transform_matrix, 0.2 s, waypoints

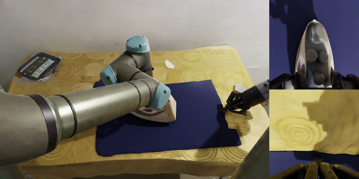R 501 -332 18, -6 70 -71, -100 -8 0, 2. L 509 21 95, -1 -9 -100, 99 -15 1, 44. Camera 15 10 775, 63 8 -77, 4 -100 -7
right matrix: 0.051 -0.997 -0.058 0.501 -0.705 -0.077 0.705 -0.332 -0.707 0.005 -0.707 0.018; gripper: 0.002
left matrix: 0.154 0.988 -0.005 0.509 0.984 -0.154 -0.089 0.021 -0.089 0.008 -0.996 0.095; gripper: 0.044

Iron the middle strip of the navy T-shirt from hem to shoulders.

right matrix: 0.046 -0.997 -0.055 0.500 -0.709 -0.071 0.702 -0.332 -0.704 0.007 -0.710 0.018; gripper: 0.001
left matrix: 0.155 0.988 -0.009 0.506 0.984 -0.155 -0.084 0.048 -0.084 0.004 -0.996 0.093; gripper: 0.004
